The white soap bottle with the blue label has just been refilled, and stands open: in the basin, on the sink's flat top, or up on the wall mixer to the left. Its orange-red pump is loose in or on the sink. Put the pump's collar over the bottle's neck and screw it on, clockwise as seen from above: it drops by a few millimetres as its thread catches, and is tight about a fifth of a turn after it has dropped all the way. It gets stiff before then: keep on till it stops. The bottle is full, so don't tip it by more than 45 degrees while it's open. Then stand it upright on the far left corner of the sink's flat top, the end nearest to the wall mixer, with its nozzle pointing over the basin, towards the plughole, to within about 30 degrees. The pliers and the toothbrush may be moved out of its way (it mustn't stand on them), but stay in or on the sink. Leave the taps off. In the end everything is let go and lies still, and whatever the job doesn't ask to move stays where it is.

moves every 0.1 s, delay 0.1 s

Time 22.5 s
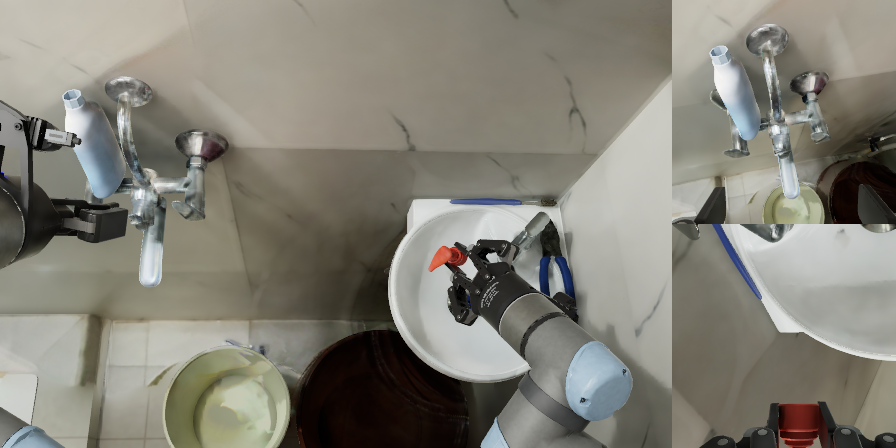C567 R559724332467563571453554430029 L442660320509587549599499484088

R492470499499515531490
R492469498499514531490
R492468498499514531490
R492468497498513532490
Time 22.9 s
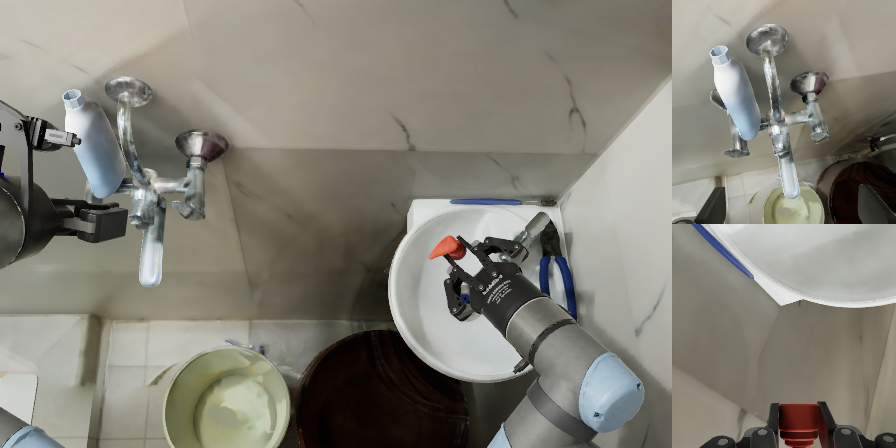C567 R557716332461554575432538437029 L442660320509587549599499484088

R492468496498512532490
R492467495497511532490
R492467494497511533490
R494475495498508525490
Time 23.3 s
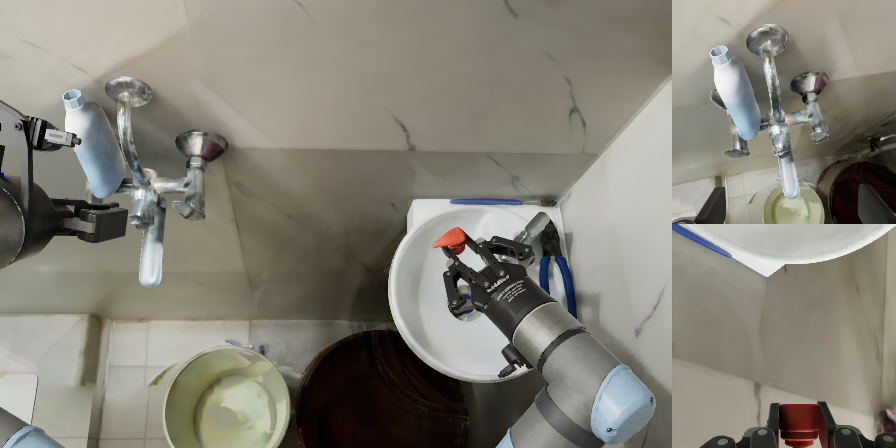C567 R556710331457546578420520444029 L442660320509587549599499484088

R496483496498505517490
R497491498499503510490
R499495499499501505490
R499498499
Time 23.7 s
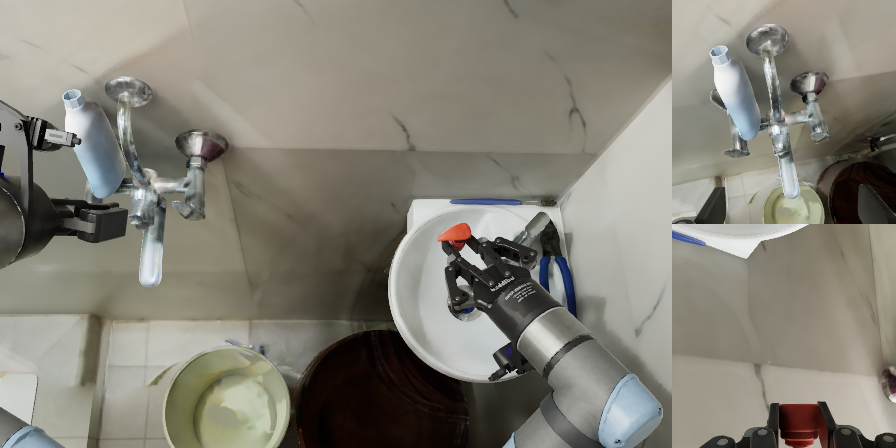C567 R554704330453539579414502449029 L442660320509587549599499484088

hold
hold
hold
hold
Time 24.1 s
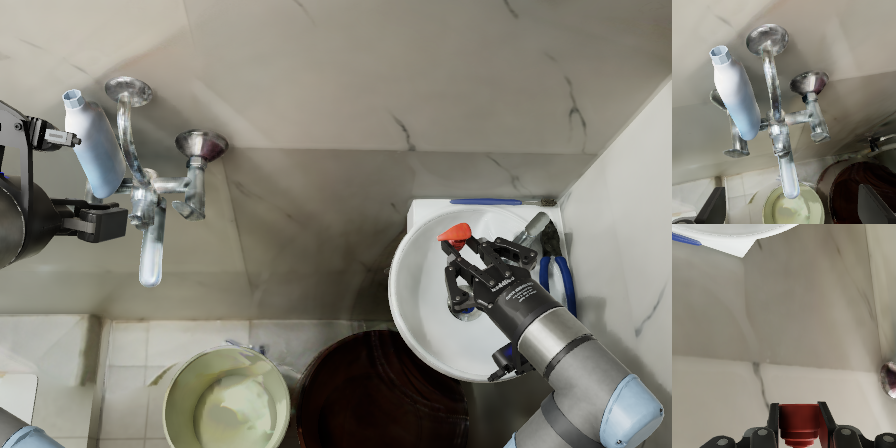C567 R554703330453538579414500449029 L442660320509587549599499484088

hold
L501501503
L503504512501502498500
L505507525502503496500
L505512540503506493500
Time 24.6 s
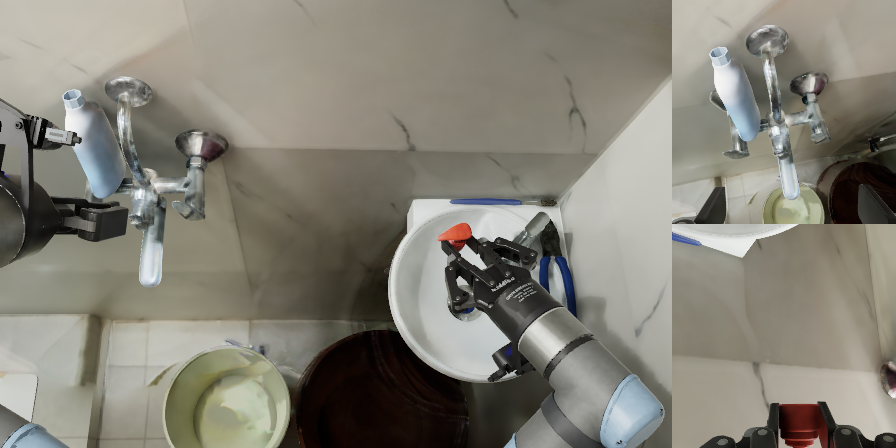C567 R554703330453538579414500449029 L442660321510587549599499483088

L501517554506508491500
L494520565509510490500
L484523572512511490500
L473524573515511490500
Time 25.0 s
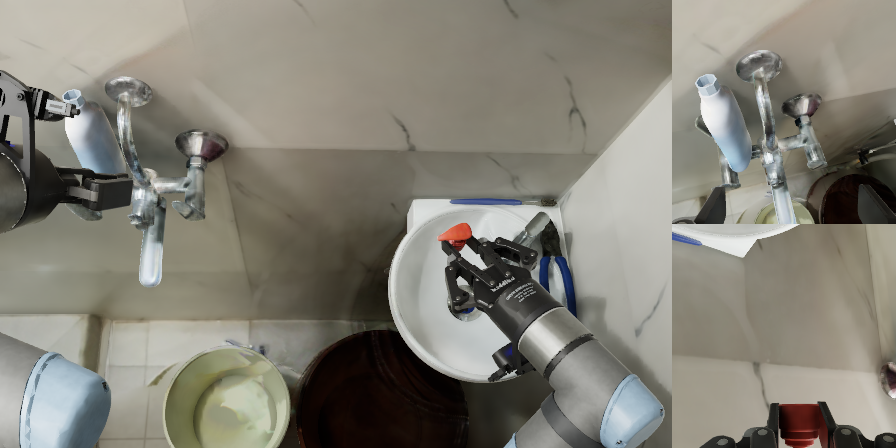C567 R554703330453539579414500449029 L442663333518584552597493477088

L464523569517511492500
L458521560517510494500
L458518548516509496500
L465514534513507498500
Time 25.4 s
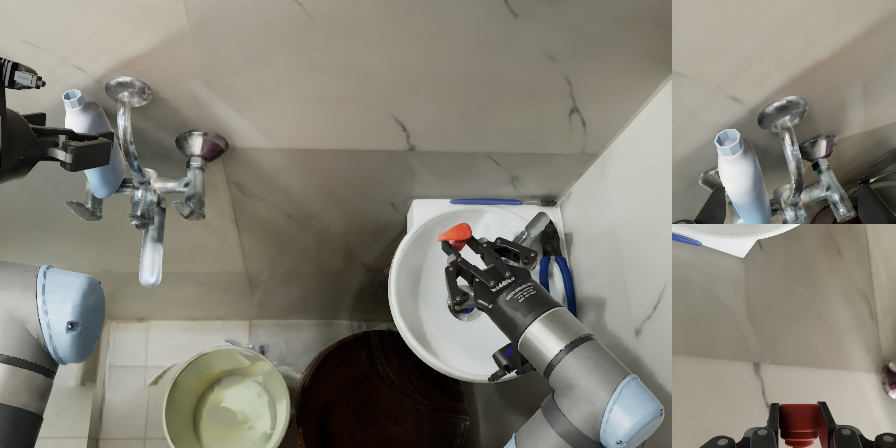C567 R554703330453539579414500449029 L435669350529575560594490467088

L476510521509504499500
L485506511505502499500
L492504505
L496502502
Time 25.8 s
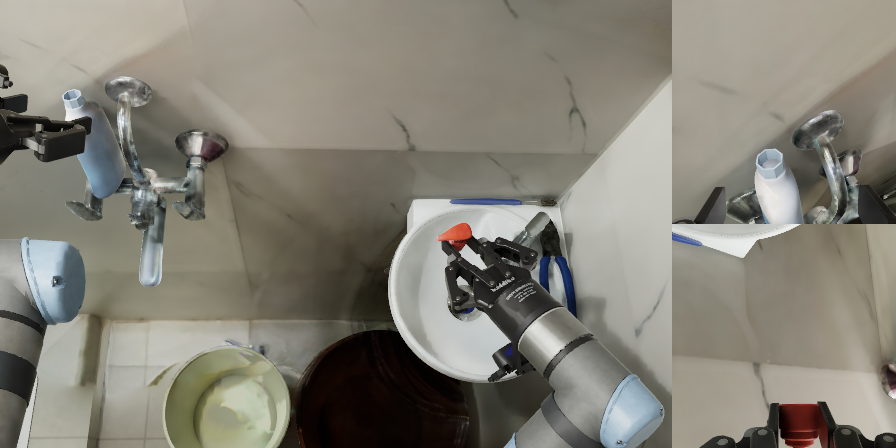C567 R554703330453539579414500449029 L428671356533569565592492462088

L498502501
hold
hold
hold
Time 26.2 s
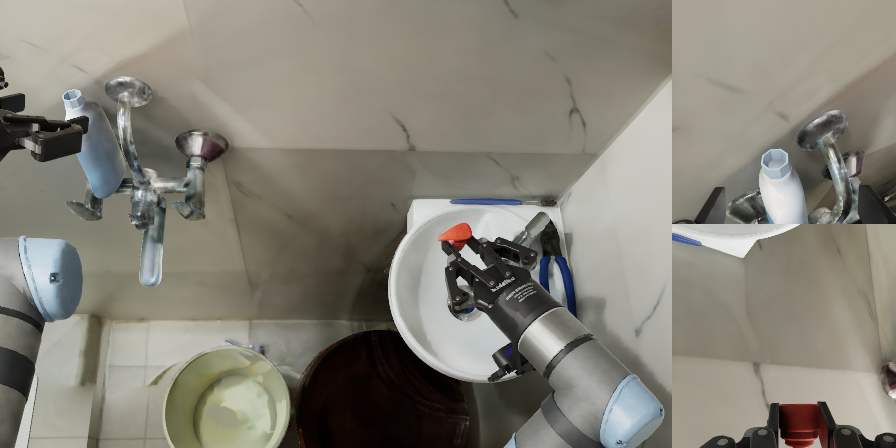C567 R554703330453539579414500449029 L427672356533568565592491462088

hold
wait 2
L501505501500499501472
L502511502500497501472
L502516503500496501472
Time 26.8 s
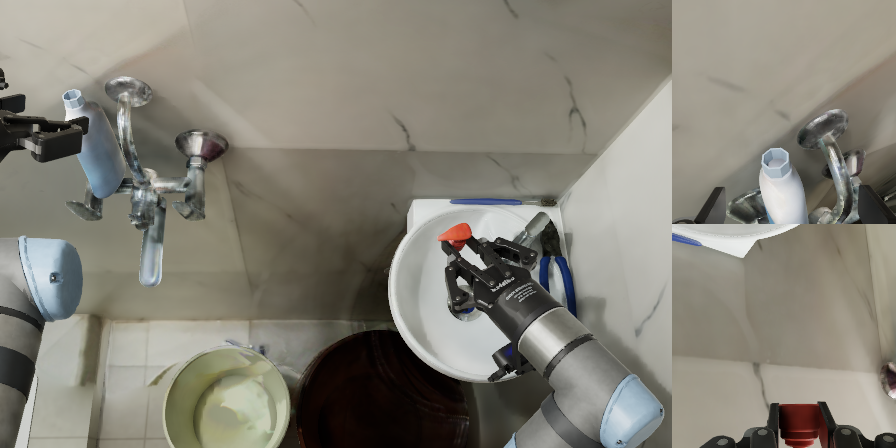C567 R554703330453539579414500449029 L427672356533568565592491463088

L503520503500495500490
L503522504500495500479
L503521504500495500494
L503521504500495500500
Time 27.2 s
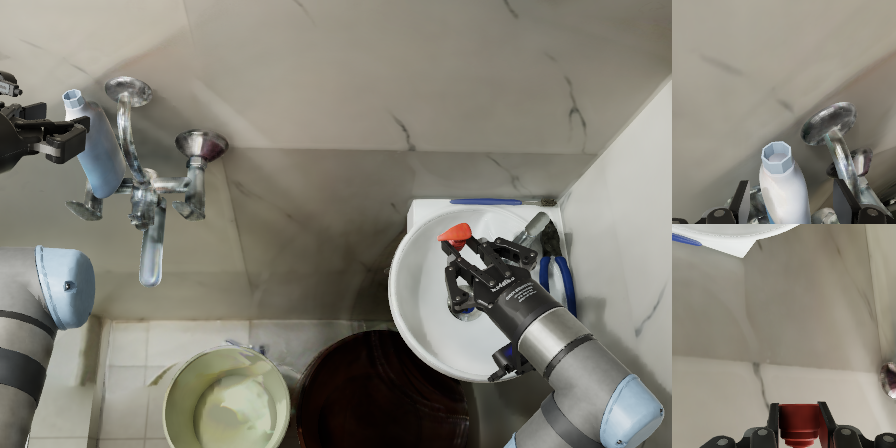C567 R554703330453539579414500449029 L428677357530569566594492466059

L502522504500494500500
L502519503500495500500
L502520504500495500500
L502520504500495500500
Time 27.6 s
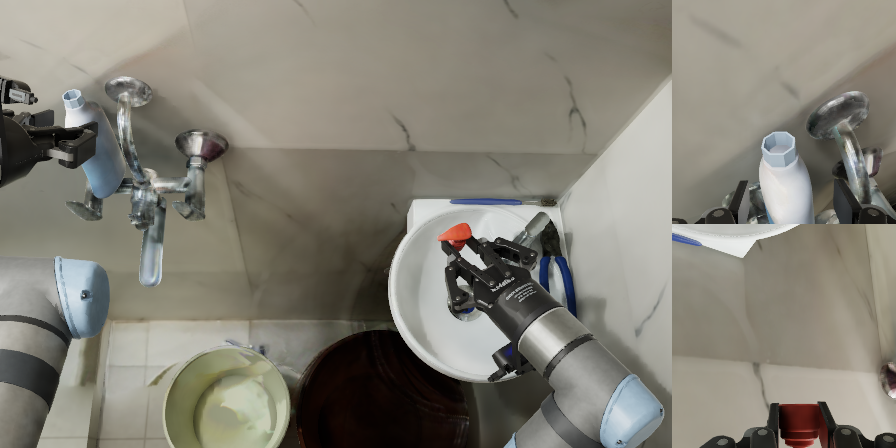C567 R554703330453539579414500449029 L428682358527569567595492470060

L502517503500496500500
L502517503500496500500
L502518503500495500500
L502518503500495500500
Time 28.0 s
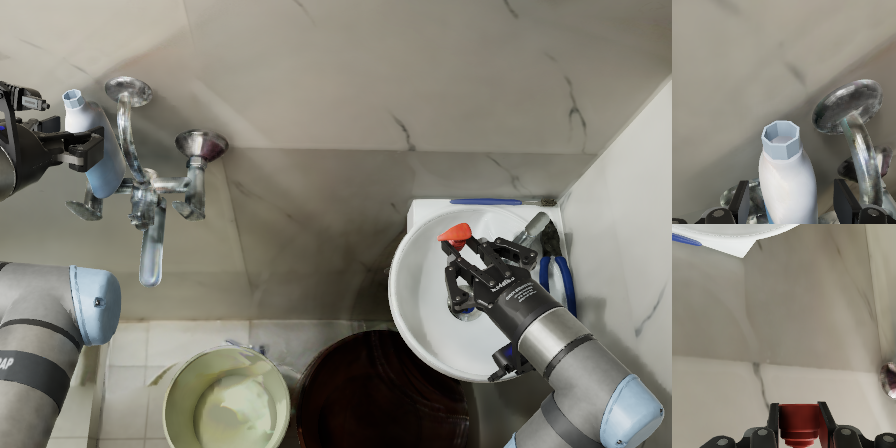C567 R554703330453539579414500449029 L429686359525569568596492473060

L502518503500495500500
L502517503500495500500
L502516503500496500500
L501513503500497500500
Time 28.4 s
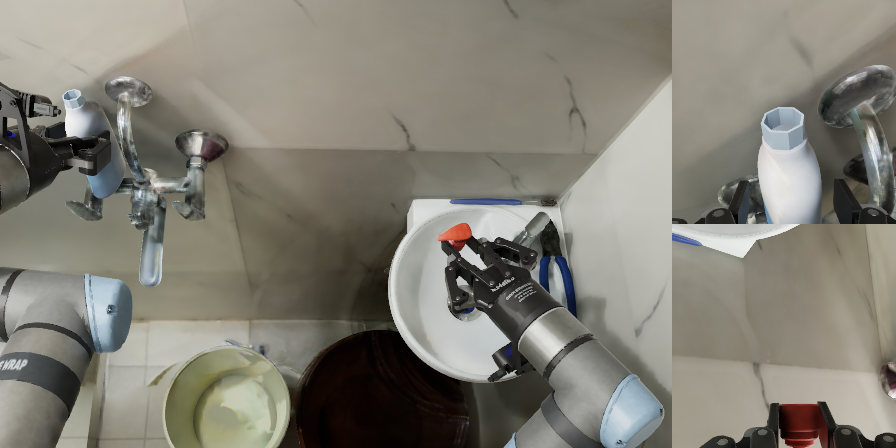C567 R554703330453539579414500449029 L429690359522569569597492477060

L501511502
L501507502500498500460
L501504501500499501460
L501502501500499501460
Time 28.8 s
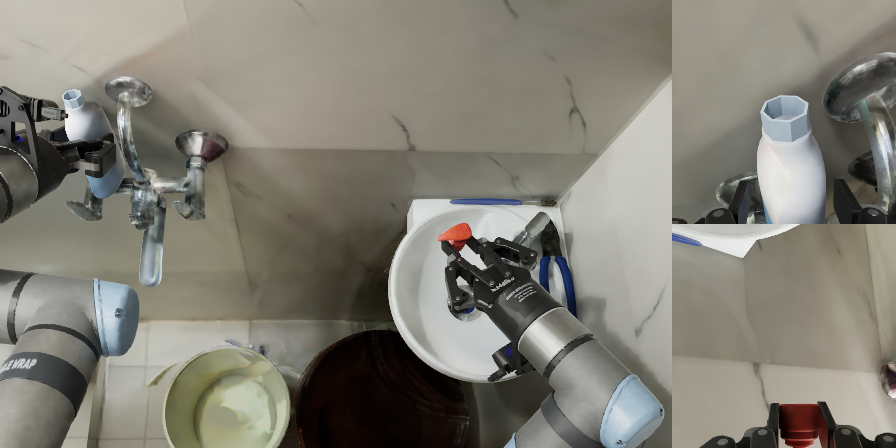C567 R554703330453539579414500449029 L429693360521569570598492479060

hold
L500500500500500500460
L500499500500500500460
L500499500500500500460
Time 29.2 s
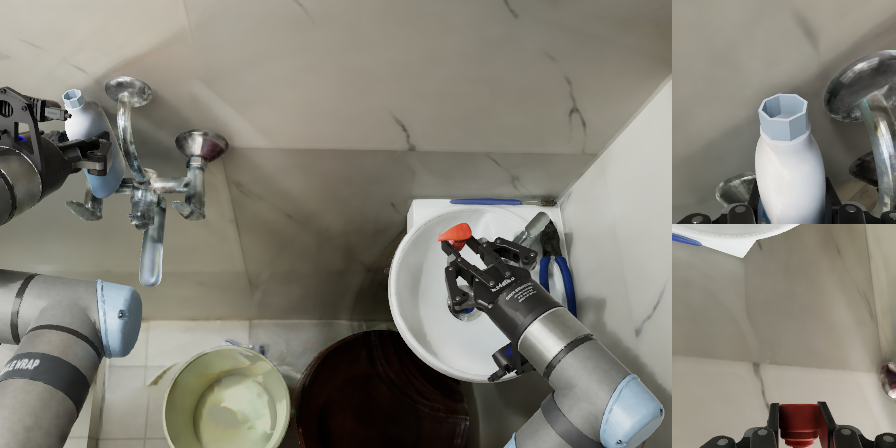C567 R554703330453539579414500449029 L430694360520569570598492480041

L500499500500500500460
L499494494502500500490
L498489488503500500490
L499481480505500500490
L499474474507500500490
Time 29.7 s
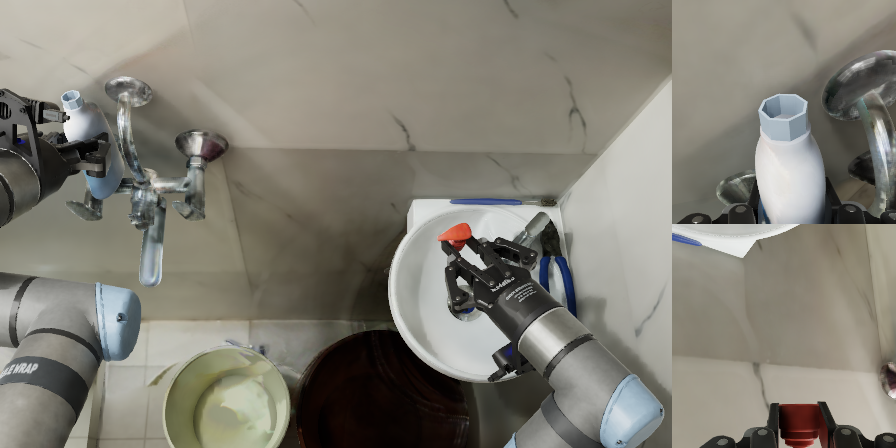C567 R554703330453539579414500449029 L429693359520568570598493480041

L501468469509500500490
L503464465510500499490
L507461461511500499490
L511458459511500499490
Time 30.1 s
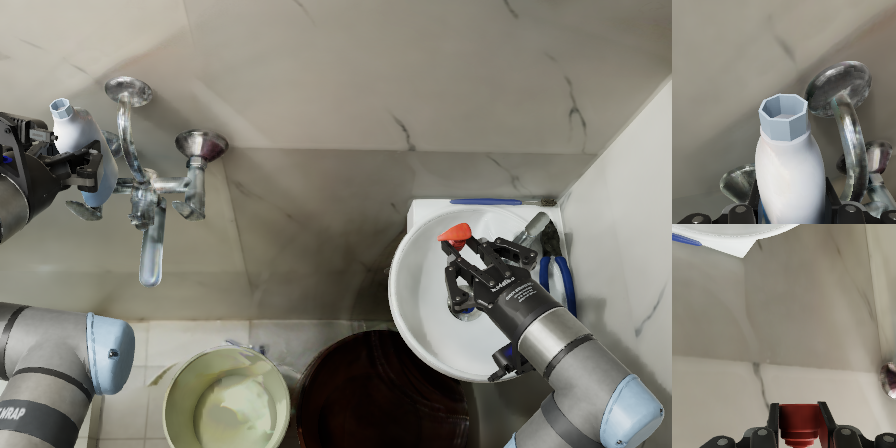C567 R554703330453539579414500449029 L430685352520563575598494480041

L516456457512500500490
L521455456512501500490
L528454455513501500490
L533453454513501500490
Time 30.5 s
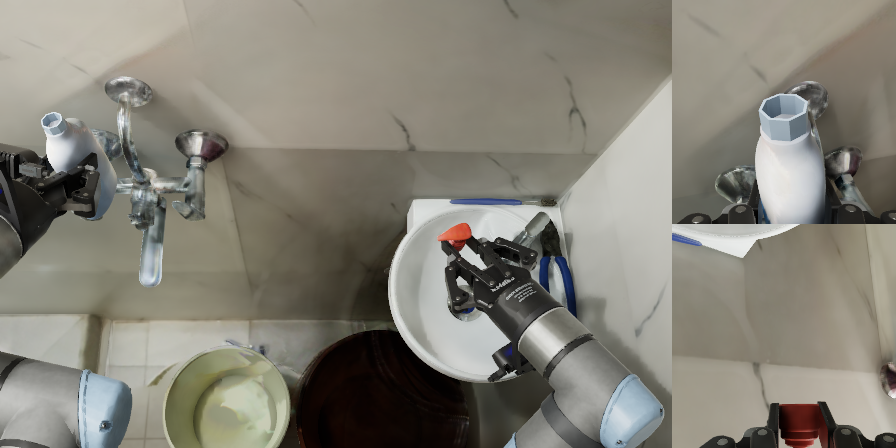C567 R554703330453539579414500449029 L434675342520556581598496479041

L527464465510500499490
L518475476507500499490
L510486487504500499490
L504493494
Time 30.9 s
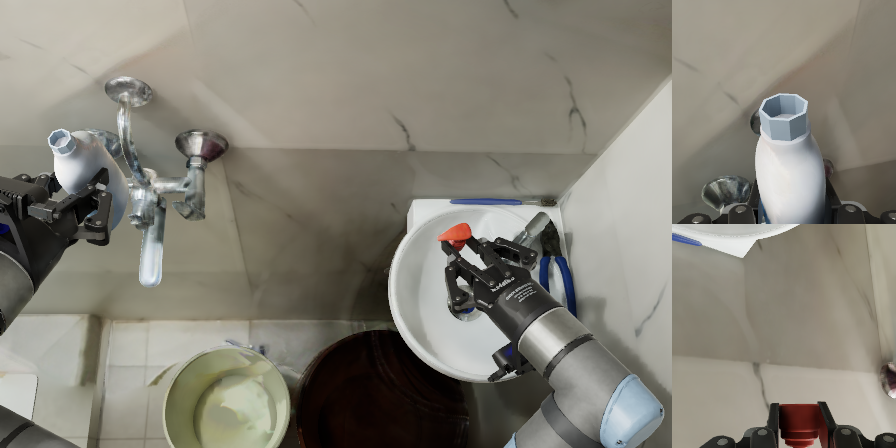C567 R554703330453539579414500449029 L441666333520548585598498478041

L502497497
L501499499
hold
hold
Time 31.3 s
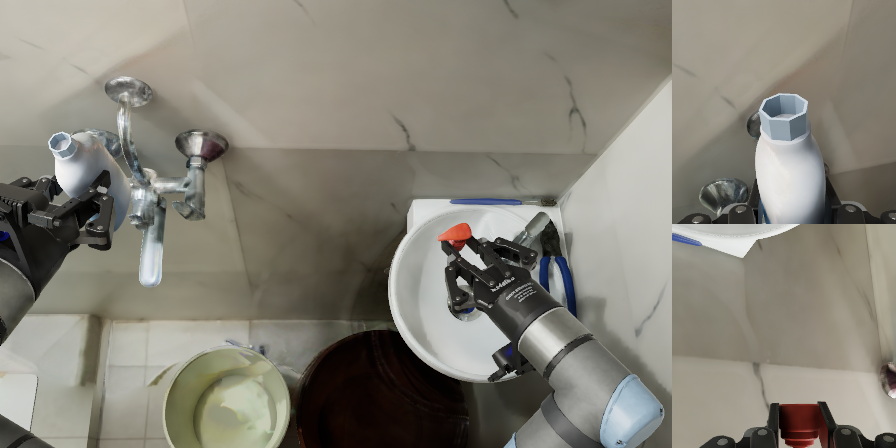C567 R554703330453539579414500449029 L441664332520547586598498478041

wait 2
L503501502
L512503507500502501490
L526506515501505501490
L544510524501509501490
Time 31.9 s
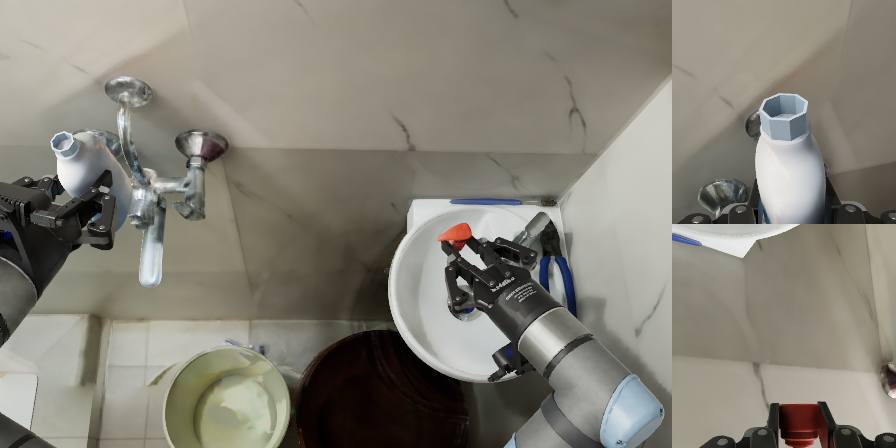C567 R554703330453539579414500449029 L442664332521547586597498478041

L563516532501513501490
L583524538501516501490
L601531540501519502490
L617540539501522502490
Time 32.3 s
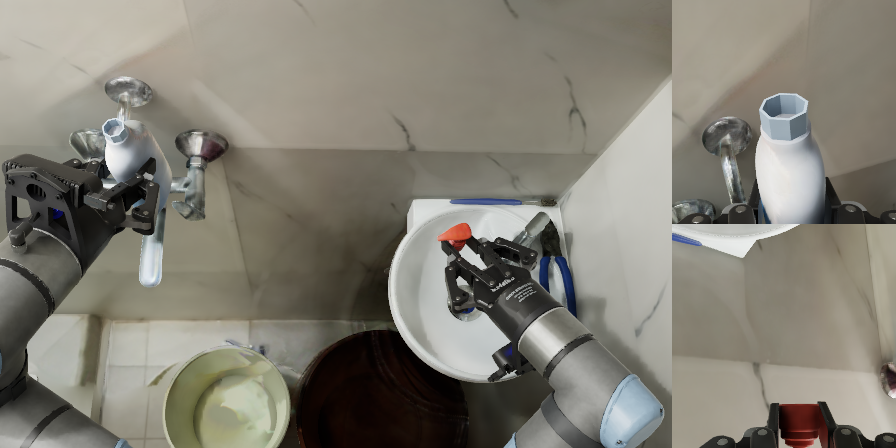C567 R554703330453539579414500449029 L453668338527547584595499470041

L594533528501517502490
L603541523501519502490
L611550516502521501490
L625562509502523501490
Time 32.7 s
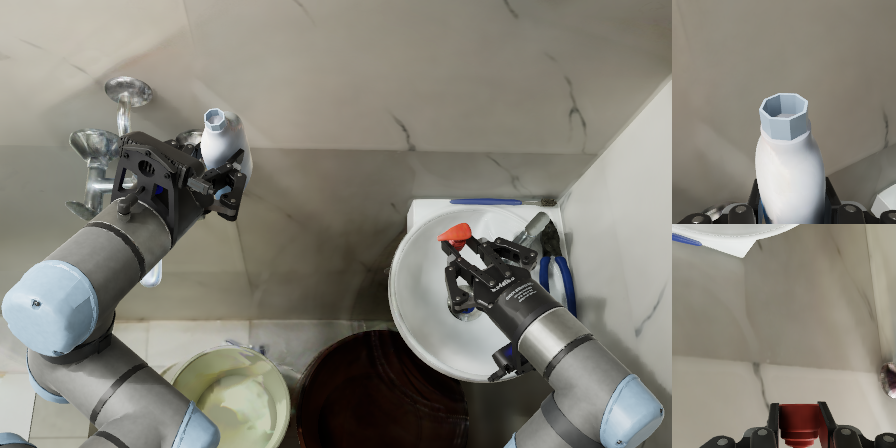C567 R554703330453539579414500449029 L481678348540547578589501454041

L601552504502519501490
L606560495502520501490
L608568486502521501490
L585555486502517501490
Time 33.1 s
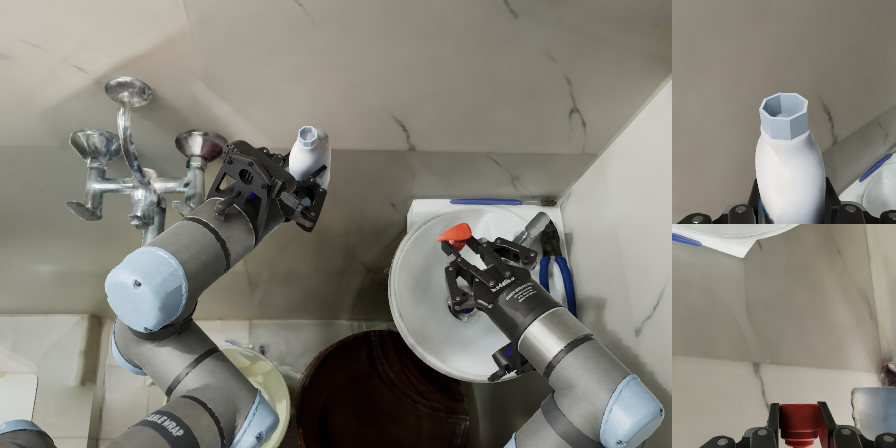C567 R554703330453539579414500449029 L507691351553547571579503439041

L589563478502519501490
L588569470502519501490
L590576461502521501490
L587579454502521501490
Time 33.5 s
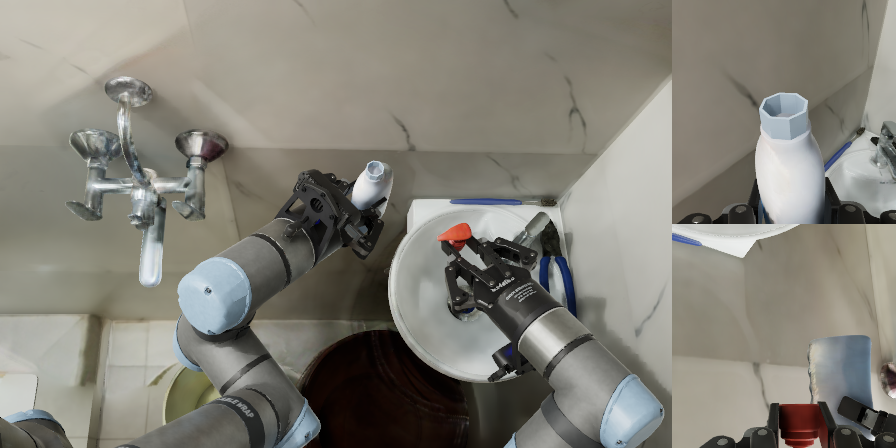C567 R554703330453539579414500449029 L529707346563546562569504427040

L577576452502520501490
L564568453502517501490
L550556459502514500490
L535541469502511500490
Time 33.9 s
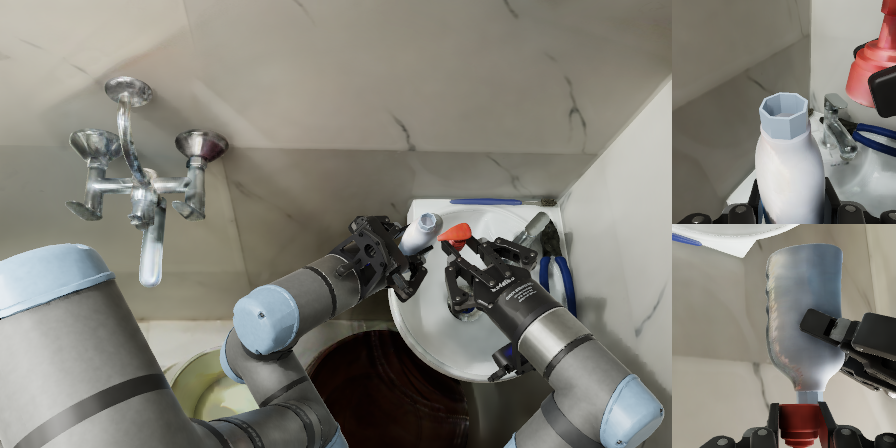C567 R554703330453539579414500449029 L547723337571546553557506418040

L522526479501507500490
L513515488501504500490
L507507494
L504503497
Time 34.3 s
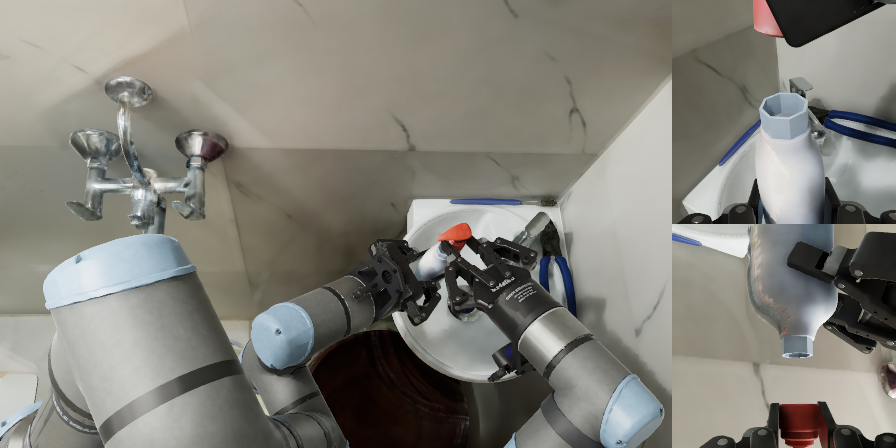C567 R554703330453539579414500449029 L555733330575546547550507414041

L502501499
hold
hold
hold
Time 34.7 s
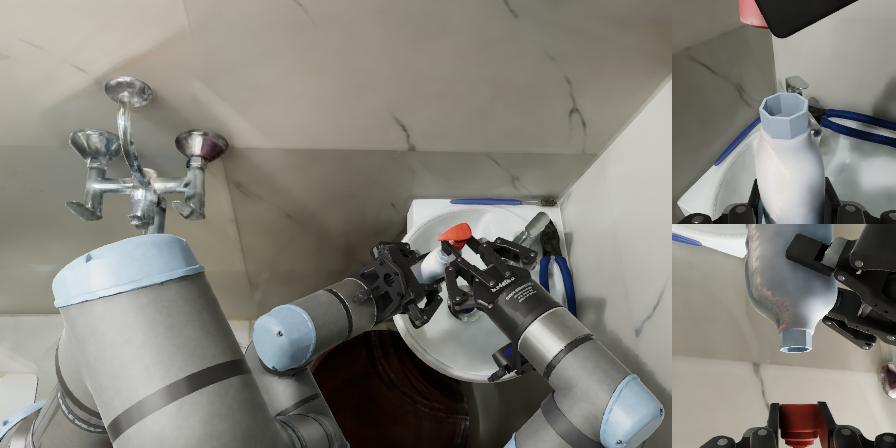C567 R554703330453539579414500449029 L556734330576546547549508413041

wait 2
R501509501
R501526502499500499490
R500535502
R500531501
R499522500
R499513500
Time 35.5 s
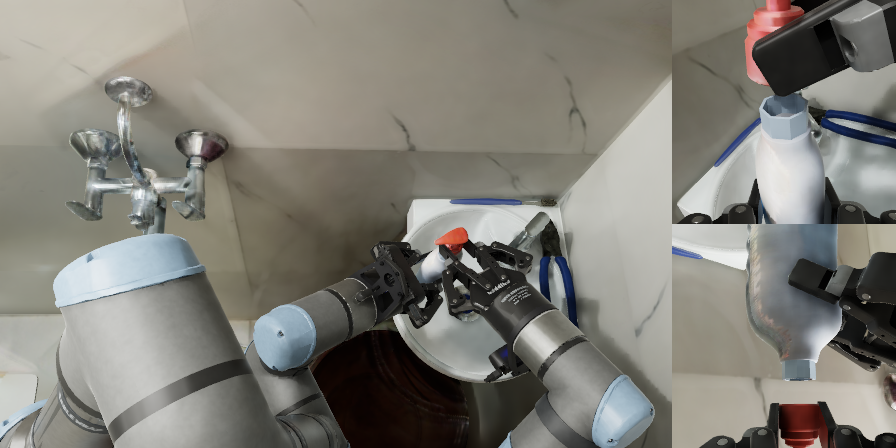C567 R554709331453539579414500449029 L556734330576546547549508413041

R499507500
R499504500
R500502500
hold
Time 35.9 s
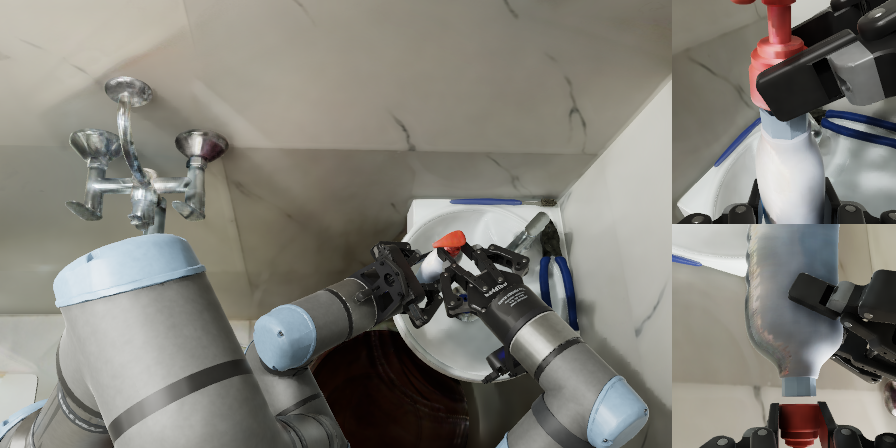C567 R554712331453540579414501449029 L556734330576546547549508413041

hold
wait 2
R500501499498500500490
R501502499497500500490
R501502499497500500490
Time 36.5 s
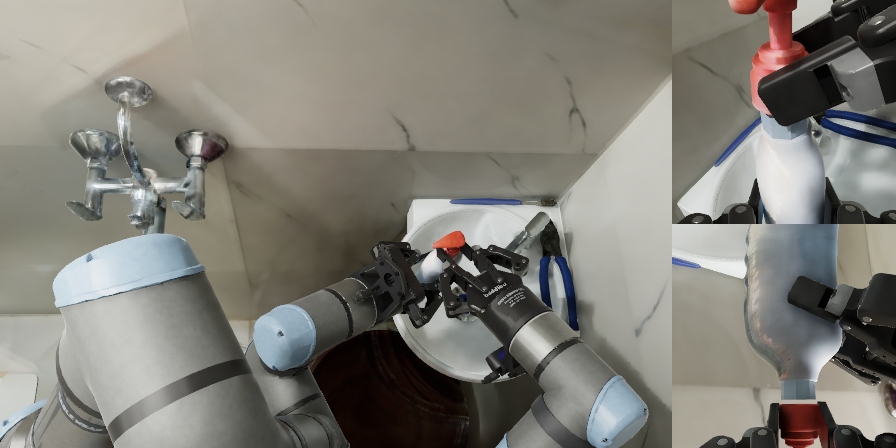C567 R554712331453540579414500449029 L556734330576546547549508413040

R501502500
R500502501
R500503501
R500503501
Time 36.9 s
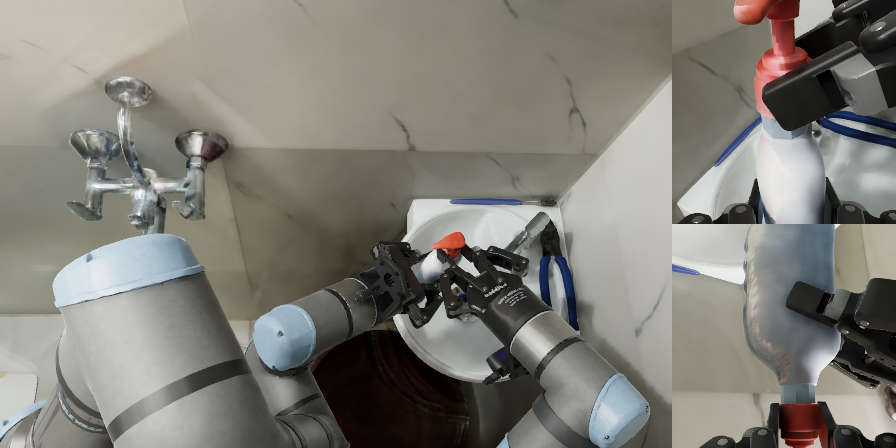C567 R554713330453542578414499449029 L556734330576546547549508413040

R500503501
R500503500
R500504500
R500504500
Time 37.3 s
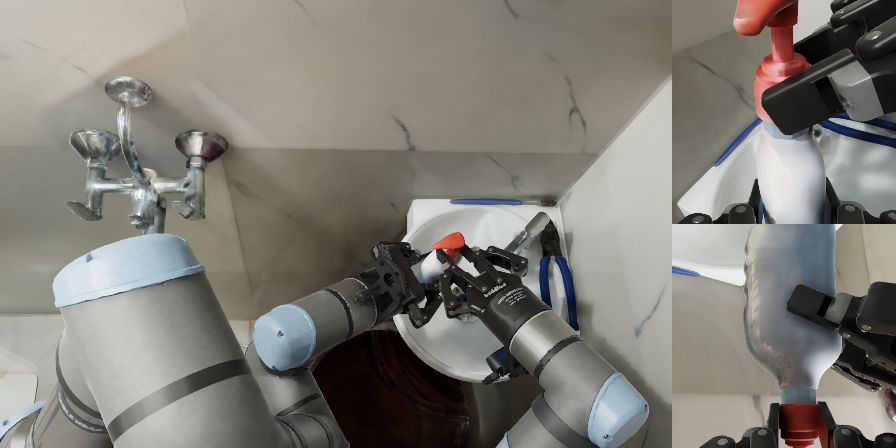C567 R554714330453542578414499449029 L556734330576546547549508413040

R500503500
hold
hold
hold
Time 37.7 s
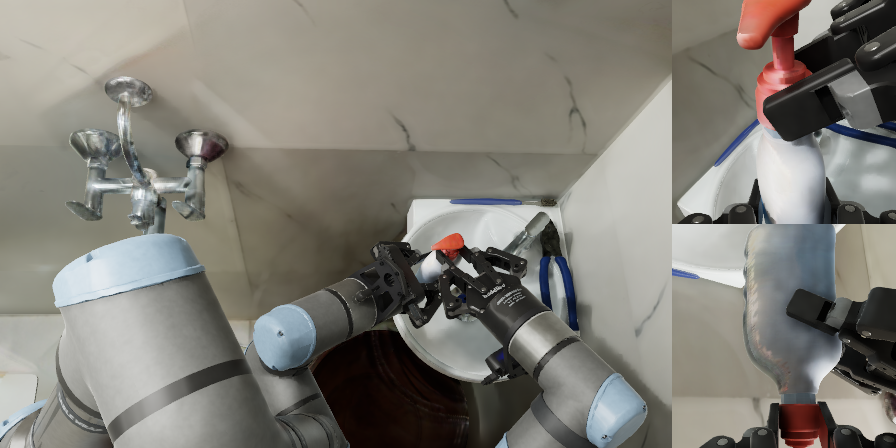C567 R554714330453542578414499449029 L556734330576546547549508413040

hold
R500500500500500500540
R500500500500500500540
R500499500500500500540
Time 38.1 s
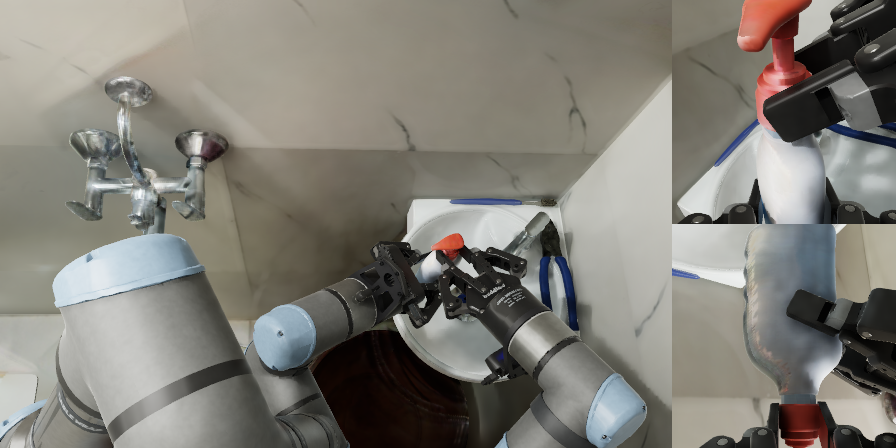C567 R554714330453542578414499449029 L556734330576546547549508413040

R500499500500500500540
R500499500500500500538
R500499500500500500524
R501495498493499496509
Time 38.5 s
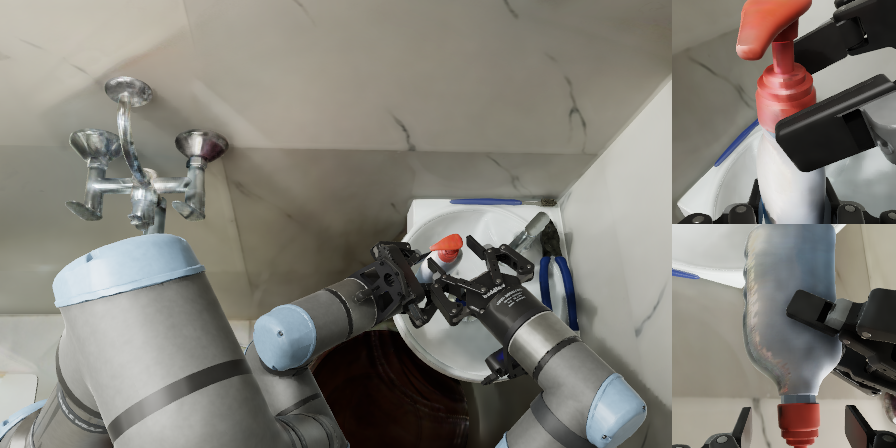C567 R554715330453542578414499449066 L556734330576546547549508413040

R503491495486498492506
R503489495481494488500
R503488494477491485500
R501488494476488484500
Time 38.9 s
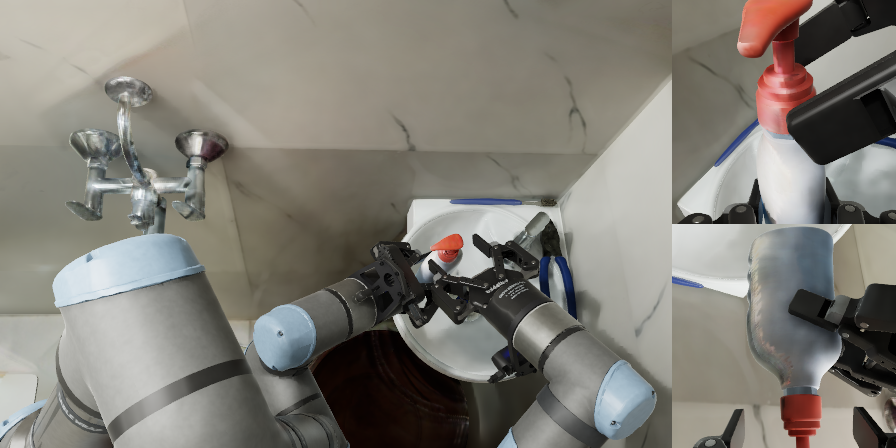C567 R555713330454551573415498448075 L556734330576546547549508413040

R500489495477485483500
R499489496478482483500
R499490497479480483500
R499491498481477483500
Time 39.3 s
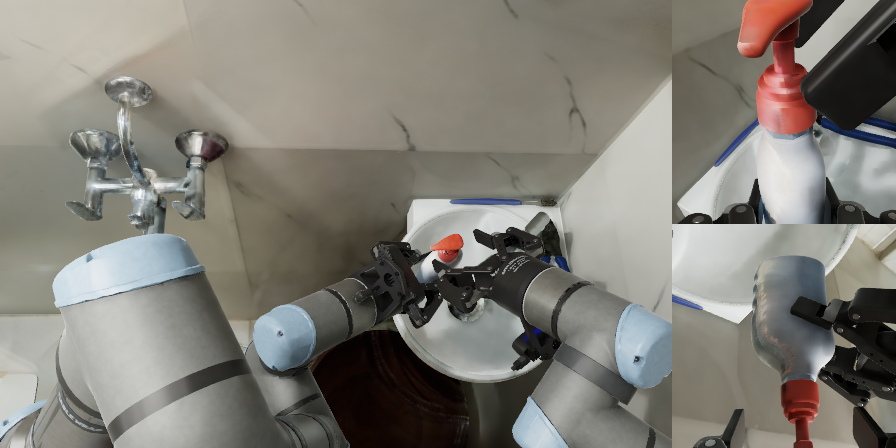C567 R555711329456570556421499438075 L556734330576546547549508413040

R499492499483476483500
R499493499485475483500
R499493500486474483500
R499493500487473484500
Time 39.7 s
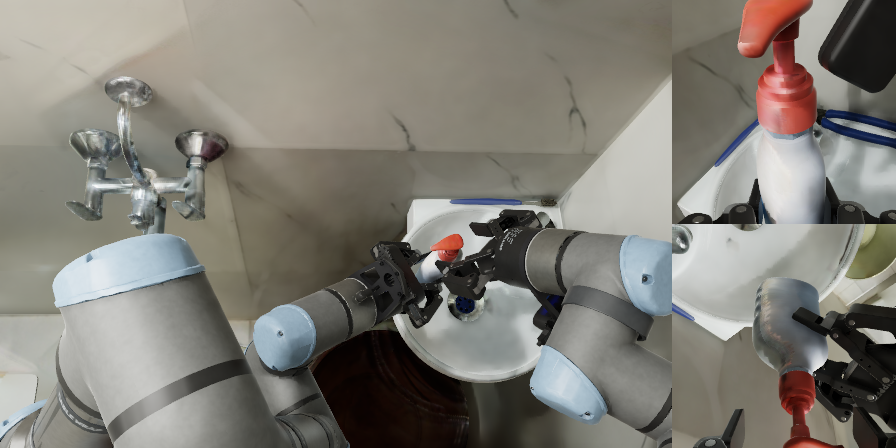C567 R555709329458583536434500424075 L556734330576546547549508413040

R499494501489473484500
R499494501490472484500
R499495501491471484500
R499495501493471484500
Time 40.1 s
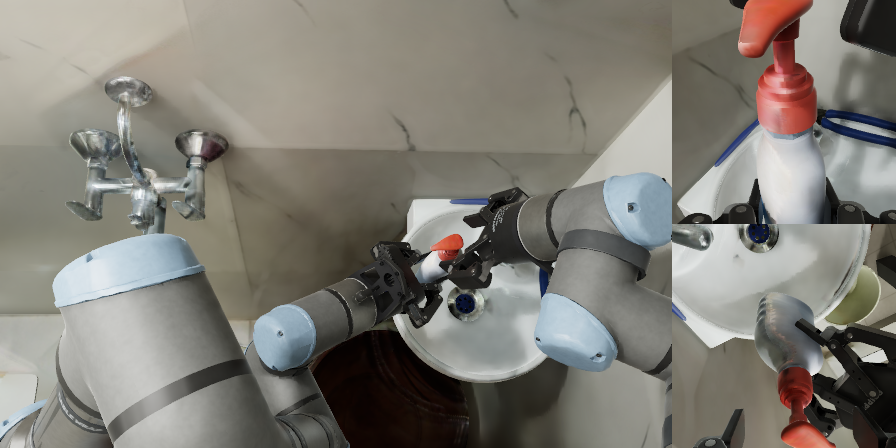C567 R555707329464591519453500412075 L556734330576546547549508413040

R499495501494471484500
R499495501495470484500
R500495501496470484500
R500496501497470484500
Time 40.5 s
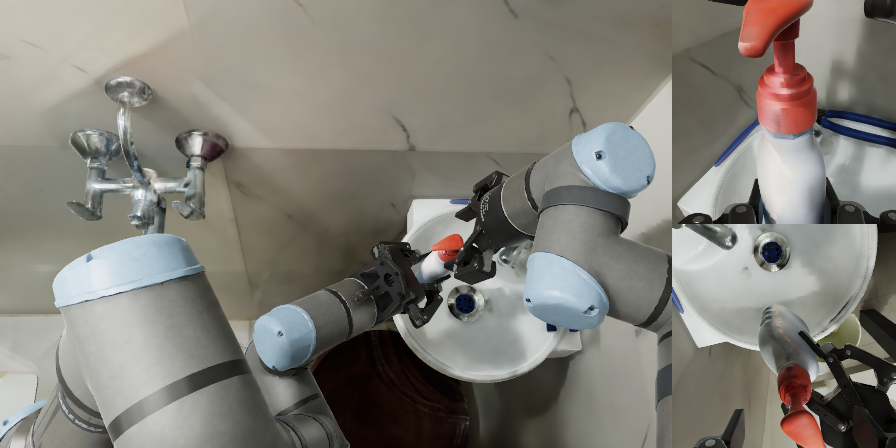C567 R555706329472596508473500404075 L556734330576546547549508413040

R500496501498470485500
R500496501500470485500
R500496501500469486500
R500496501501469486500
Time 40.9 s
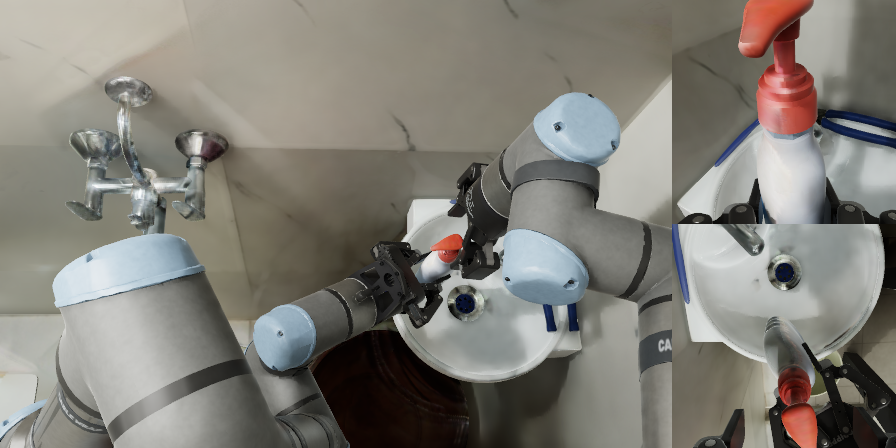C567 R555705329486599500501500400075 L556734330576546547549508413040

R500496501502469486500
R500497501502476490500
R500498502502484493500
R500499502501491496500
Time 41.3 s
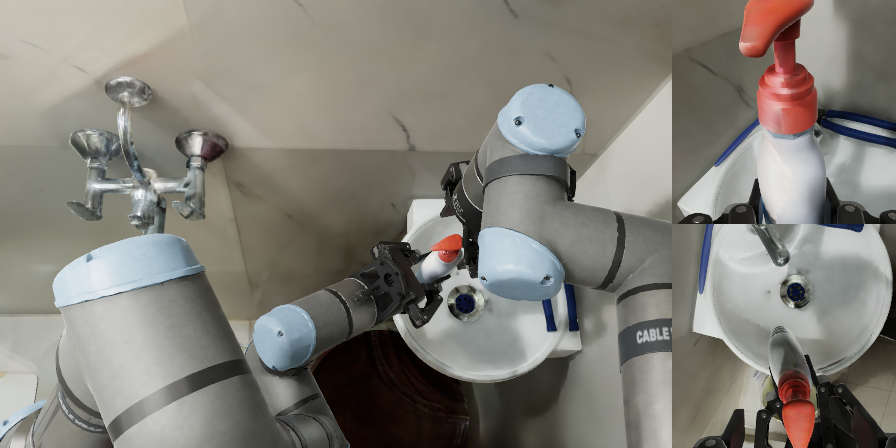C567 R555704329496600499523500403075 L556734330576546547549508413040

R500499501501496498500
hold
hold
hold
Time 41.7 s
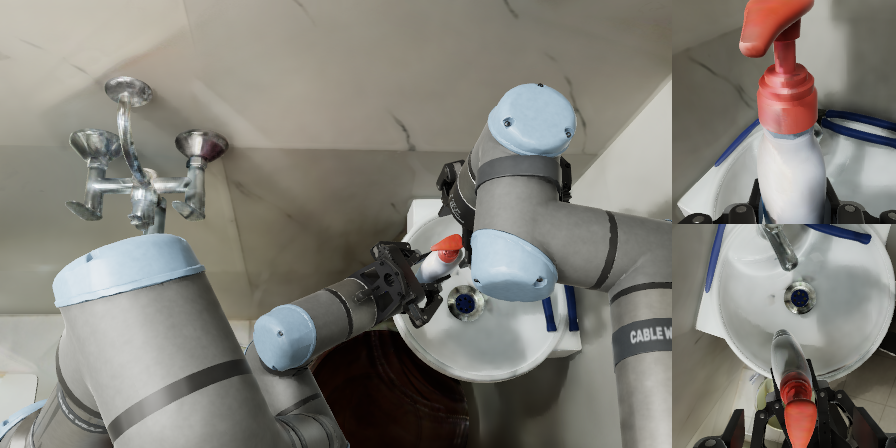C567 R555704329499600500530500405075 L556734330576546547549508413040

hold
hold
R501514501
R502537500500502500500
R502549499500503500500
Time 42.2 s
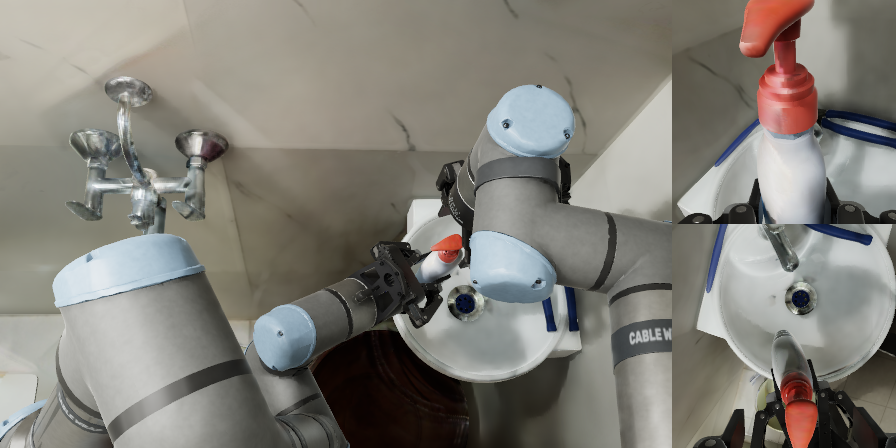C567 R555705329499600500530501405075 L556734330576546547549508413040

R502544499500503500500
R502532499
R502519499
R501510500
